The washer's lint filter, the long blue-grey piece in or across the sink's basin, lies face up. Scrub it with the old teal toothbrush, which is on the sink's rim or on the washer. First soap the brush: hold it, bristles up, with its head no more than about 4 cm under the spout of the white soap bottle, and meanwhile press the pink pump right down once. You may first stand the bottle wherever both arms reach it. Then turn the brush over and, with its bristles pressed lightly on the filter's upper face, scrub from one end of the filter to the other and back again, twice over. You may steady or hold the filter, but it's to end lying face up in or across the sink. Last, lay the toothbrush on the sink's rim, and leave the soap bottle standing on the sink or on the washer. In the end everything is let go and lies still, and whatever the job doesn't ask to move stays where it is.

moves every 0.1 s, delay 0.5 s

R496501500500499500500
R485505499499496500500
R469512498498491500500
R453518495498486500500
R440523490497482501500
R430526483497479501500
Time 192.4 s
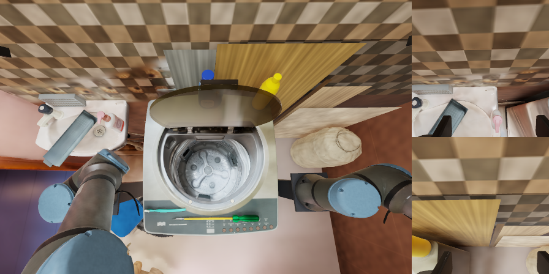C576 R632582329498586551600501502087 L372587324499588547600501500088

R424530476496476500500
R421533467496474499500
R422536459495473499500
R426537450495472498500
R432537444495471498500
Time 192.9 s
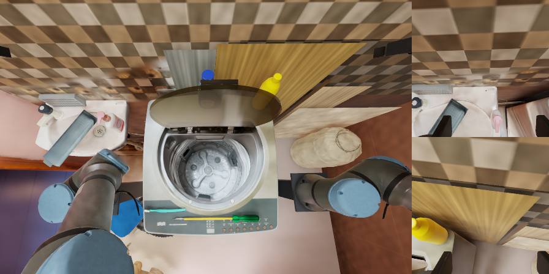C576 R610591326487588545597502524087 L372587324499588547600501500088

R439536440496472497500
R448536438496473497500
R458533439497475497500
R468531443497477497500
R476526449498480498500
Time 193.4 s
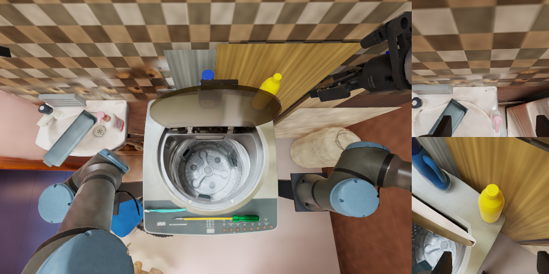C576 R575607307473592529578503563087 L372587324499588547600501500088

R483522457498483498500
R489516468499488499500
R494510481499493499500
R497504492500497500500
R499500498
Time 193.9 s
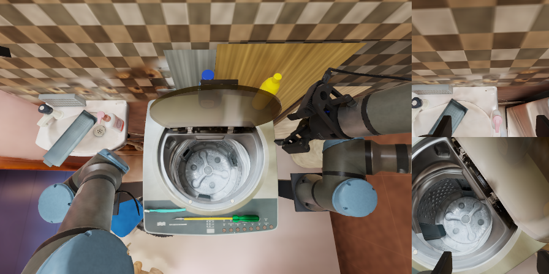C576 R557621282469594514550504586087 L372587324499588547600501500088

hold
hold
hold
R496500499
R483501495500498500500
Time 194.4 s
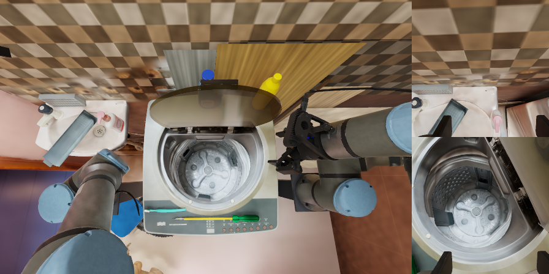C576 R553627271469595508537504593087 L372587324499588547600501500088

R465504490501496500500
R446507482501493500500
R433512475501492501500
R423519466501491501500
R418528457502490501500
R416536448502489501500
R419544441502489502500
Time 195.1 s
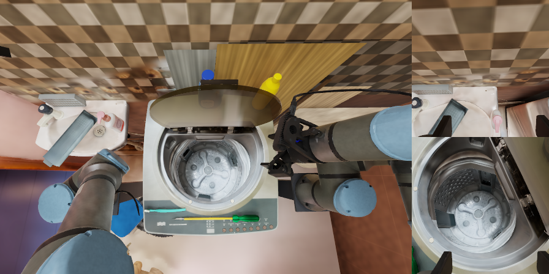C576 R542628268468595508533504594087 L372587324499588547600501500088

R427550437501489502500
R437555435501489502500
R447556437501490501500
R458554442501491501500
R470548450501493501500
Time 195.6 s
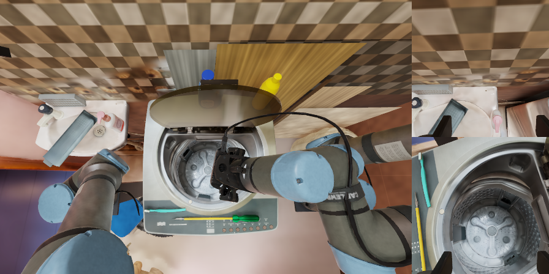C576 R505642248465594504517502599087 L372587324499588547600501500088

R480537462501494501500
R489523476501497501500
R495510490
R499503497
hold
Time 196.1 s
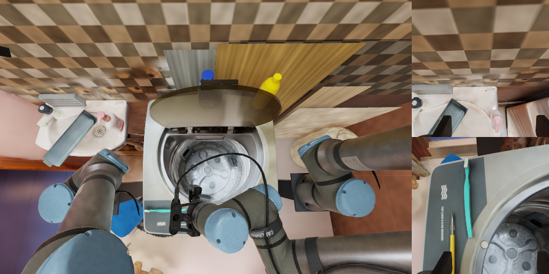C576 R482666221463593500502500600087 L372587324499588547600501500088

hold
hold
hold
hold
hold
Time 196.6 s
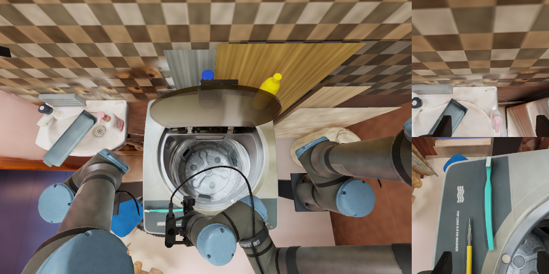C576 R479672215462593500499500600087 L372587324499588547600501500088

R496505500501500502480
R493510500502499504480
R491514499503499505481
R493510499502499504500
R493510499502500504479
R493510500502500505479
R492512499503500505481
R493510499502500504500
R494509499502499504480
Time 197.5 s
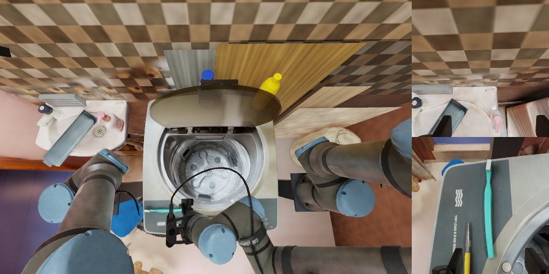C576 R476676214457590502498497600067 L372587324499588547600501500088

R495508500502499504479
R495508500502499503480
R495507500501500502500
R495506500501500502500
R495505499501500503500
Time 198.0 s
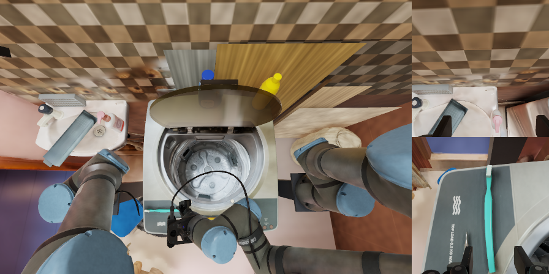C576 R473681214451587505499494600046 L372587324499588547600501500088

R497504499
R497504499501500502500
R497504500
R497504500501500502500
R498503500
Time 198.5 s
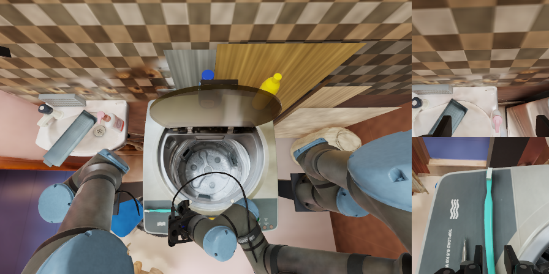C576 R471684214447585507498491600026 L372587324499588547600501500088

R498503500501499502500
R498503500
R498503500
R498502500501500501500
R497502499
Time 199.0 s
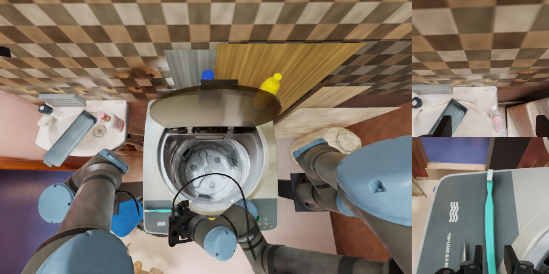C576 R469686214445583508499490599026 L372587324499588547600501500088

R497501499
R498502500500500501500
R498501500
R498502500501500502500
R498502500
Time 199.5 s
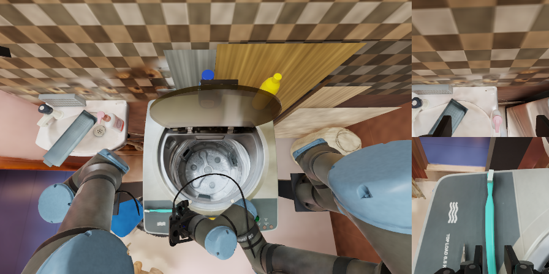C576 R469687214443582509498488599026 L372587324499588547600501500088

R498503500
R498502500
R498501499
hold
hold
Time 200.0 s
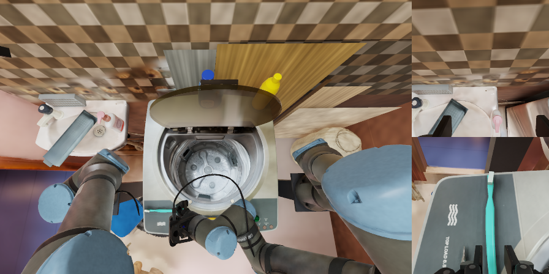C576 R468688214442581509499488599026 L372587324499588547600501500088

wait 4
R500502501
R500504501
R500505501
R500505501
R500504501
R500504501
R500503501
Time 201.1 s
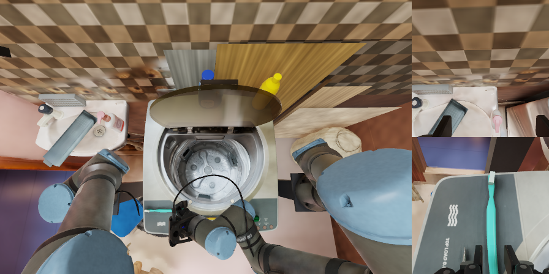C576 R467689214442581509498488599026 L372587324499588547600501500088

R500503501
R500503501
R501503501
R501503501
R501503501
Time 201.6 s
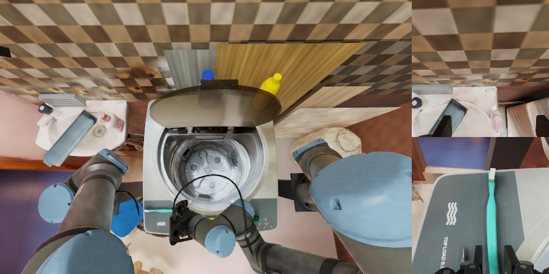C576 R467691214442581509498488599026 L372587324499588547600501500088

R500503501
R500503501
R500503501
R500503500
R500503501
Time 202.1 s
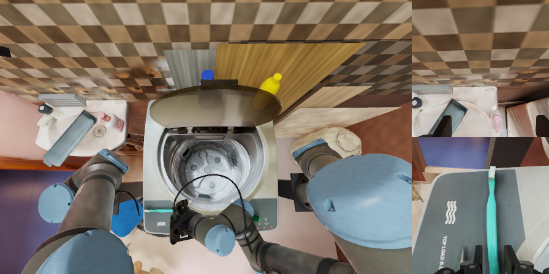C576 R467692214441581509498488599026 L372587324499588547600501500088

hold
R500501500500500501474
R500500500500500501474
R501500500501500500476
R501500501500500500485
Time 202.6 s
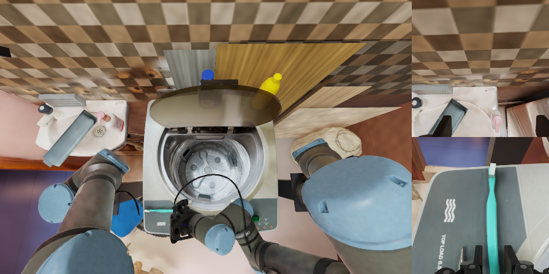C576 R467693214442581509498487599026 L372587324499588547600501500088

R501500500500500500485
R500500500500500500485
hold
hold
hold
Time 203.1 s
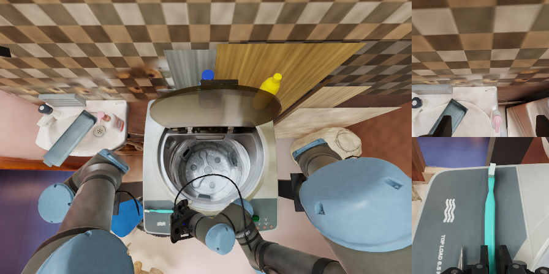C576 R467694214441580510499487599015 L372587324499588547600501500088

hold
hold
hold
hold
hold
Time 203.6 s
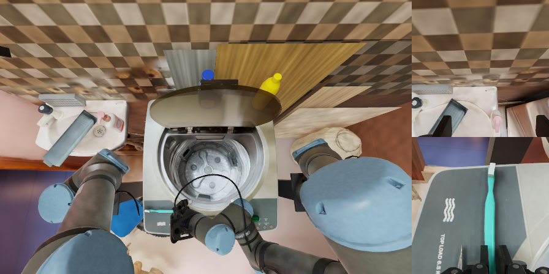C576 R467694214441580510499487599015 L372587324499588547600501500088

R500487499
R500475498
R501464507499499503490
R501465518499499505490
R503465534500498506490
R504465541500498507490
R505465546500497508490
R504465546500497508490
R504465546500497508490
R504464547500498508490
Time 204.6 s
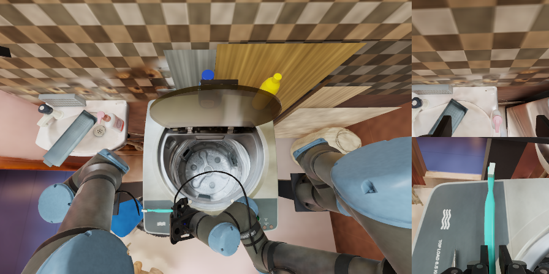C576 R468682218439579509498487599015 L372587324499588547600501500088

R505465547500498508490
R505465547500498508490
R505465546500497508490
R505465546500497508490
R503477529500498505490
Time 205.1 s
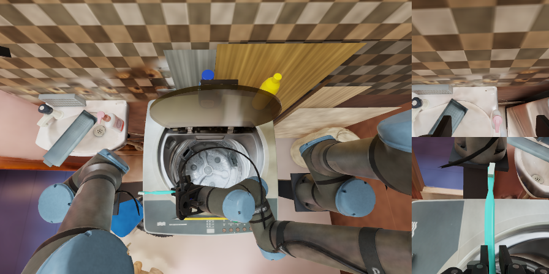C576 R470665241429570506495486599015 L372587324499588547600501500088

R501489512
R499498500
R499498500
hold
hold
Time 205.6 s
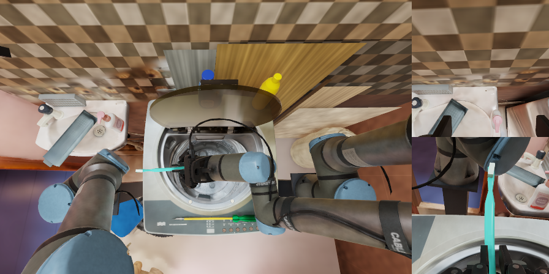C576 R473650262421562503493486599015 L372587324499588547600501500088

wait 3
L500502500
L499507501499497499500
L499516503498494497500
L499524505496491496500
L499533506495489495500
L500539506494487495500
L501545506494484494500
L504549505494482495500
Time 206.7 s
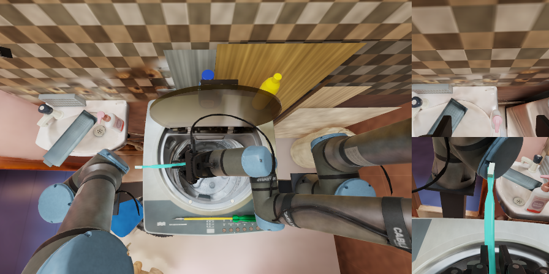C576 R473650262421561503493486599015 L372588325498589546600501502088

L505553504493481495500
L508555502493480496500
L509557500493479497500
L511557497494479498500
L512556495495479499500
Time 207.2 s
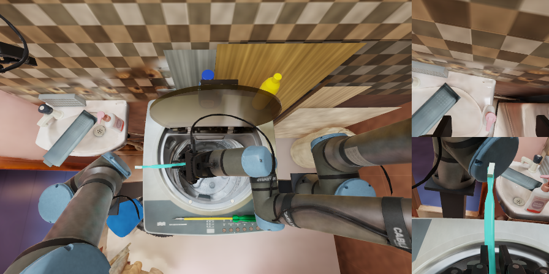C576 R473650262421561503493486599015 L372607327497593537596493526088

L513553492495479499500
L514551490496480500500
L513547488496481501500
L512542487497483502500
L511536487498484503500
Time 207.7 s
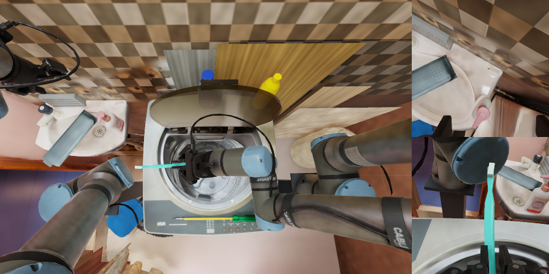C576 R473650262421561503493486599015 L376633327490596526582493557088

L509531487499487503500
L508525489500489502500
L505518491500492501500
L503511495500495501500
L501505497
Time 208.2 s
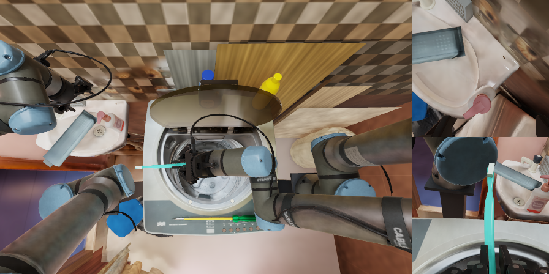C576 R473650262421561503493486599015 L382654322482597516562498579088

hold
hold
hold
hold
R496501501500501499490
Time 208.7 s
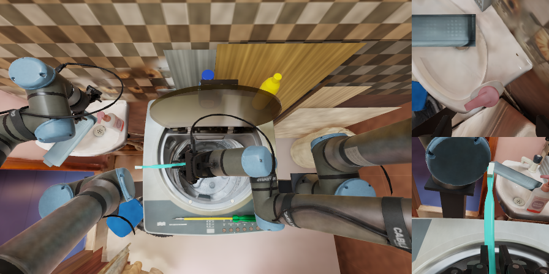C576 R473650262421561503493486599015 L384661318478597514552500585088

R485505504499503498490
R469511509498506497490
R453518515497509495490
R442524521496512493490
R434531525496514492490
R431537529496515492490
R431543532496516492490
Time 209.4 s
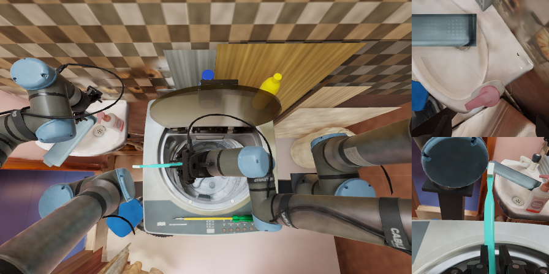C576 R469650262422562504495486599015 L384661318478597514552500585088

R434546535496517492490
R440549535496517493490
R448548534497515493490
R457546532497514494490
R466540528498512495490
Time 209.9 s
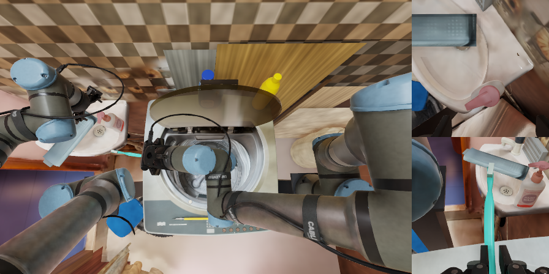C576 R437664274432572517516492598015 L384661318478597514552500585088

R476533521498509496490
R487522513499505497490
R495511506
R500505503
R501503502
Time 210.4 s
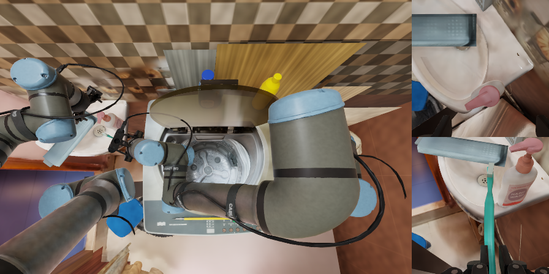C576 R415682288444578527537495593015 L384661318478597514552500585088

R501503501
R501503501
R501503501
R501502501
hold
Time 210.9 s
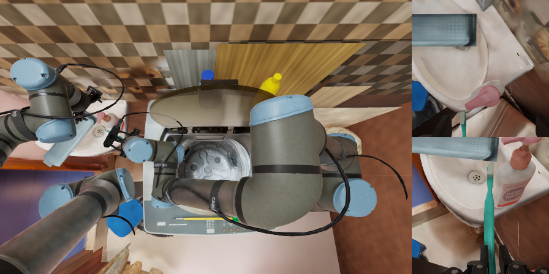C576 R410689292448580529542495590015 L384661318478597514552500585088

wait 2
R498500502 L498505502500500500460
R497500504 L495510503500500500460
R495500506 L494513503500500500460
R496500506 L494511503500500500460
R496500505 L495510503500500500460
R497500504 L495509503500500500460
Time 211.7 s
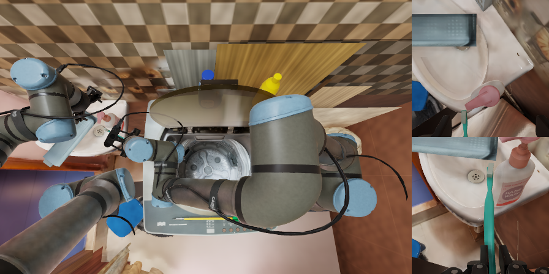C576 R410690293448580529543495590015 L384662318478597514552500585087

R497500504 L496509502500500499469
R497500504 L496508502500500499484
R497500504 L496507502500500500495
R498500503 L496506502
R498499502 L497506501
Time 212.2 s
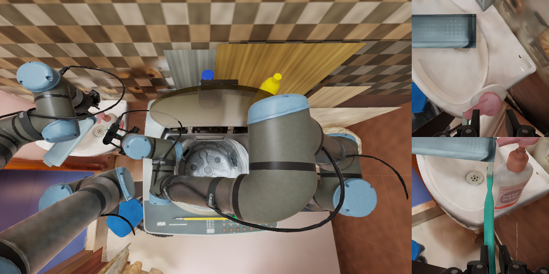C576 R409690295448580529543495590015 L382666319478596514552500585023

R498499502 L497506501
R498499502 L497505501
R499500502 L497504502
R499500502 L498504502
L499503501
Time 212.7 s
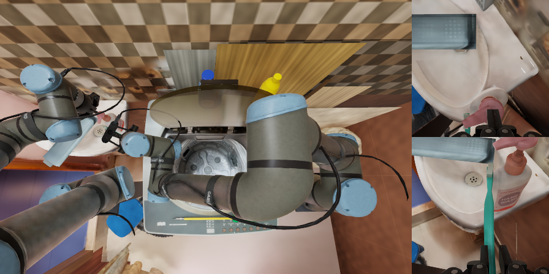C576 R407690297448580529543495590015 L380669320478597514552500585000

L499503500
L499502500
L498503501
L499503501
L499503501
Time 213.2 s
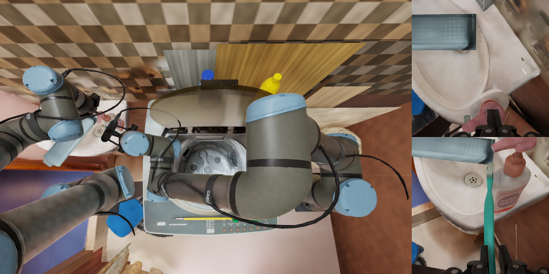C576 R407690298448580529543495590015 L379672321478597514552500585000

L499503501
L499503501
L498503501
L498503501
L498503501
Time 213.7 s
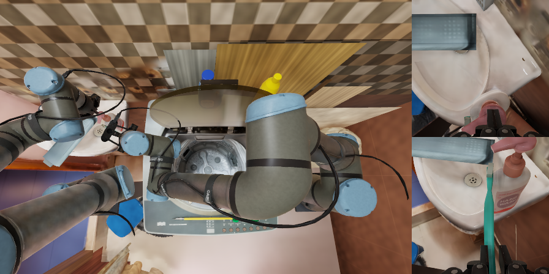C576 R407690298448580529543495590015 L379673321478597514552500585000

L499503501
L499502501
hold
hold
hold
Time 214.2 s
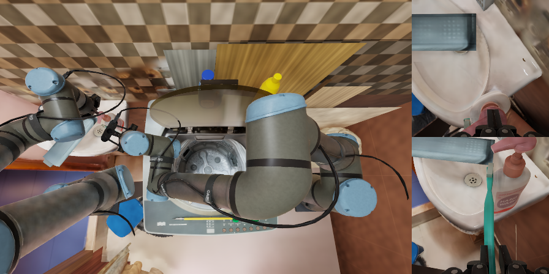C576 R407690298448580529543495590015 L379674321478597514552500585000

hold
L500501500
L500502500
L500503500
L500503500
L500502500
L500502500
L500502500
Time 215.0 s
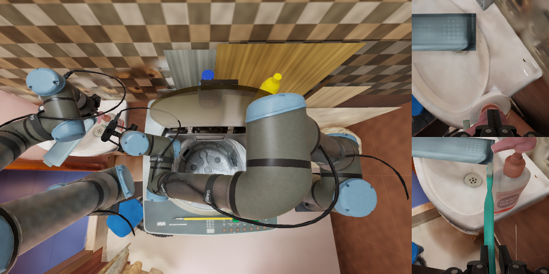C576 R407690298448580529543495590015 L378675321478597514552500585000

L500503500
L500502500
L500502500
L500502500
L500503500
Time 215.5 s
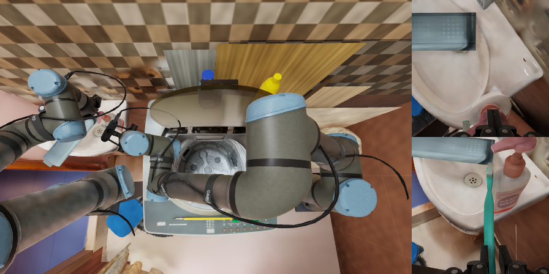C576 R407690298448580529543495590015 L378676321478597514552500585000

L500503500
L500503500
L500502499
L500502499
L500502499
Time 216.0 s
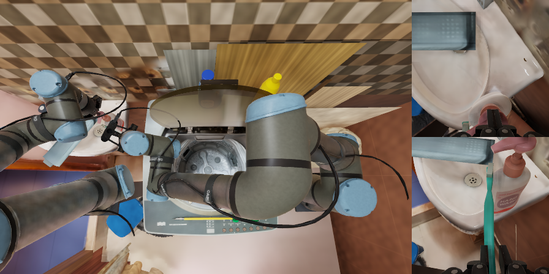C576 R407690298448580529543495590015 L378677321478597514552500585000

L500502500
L500503500
L500503500
L500503500
L500502500
